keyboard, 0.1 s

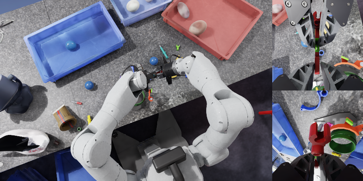R 101 941 333, -63 77 6, 29 31 -90, 8. L 65 944 321, 30 86 40, 29 32 -90, 10. Camera 1257, 0 97 24, 100 0 0

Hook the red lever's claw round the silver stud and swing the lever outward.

R> x8 L> x10
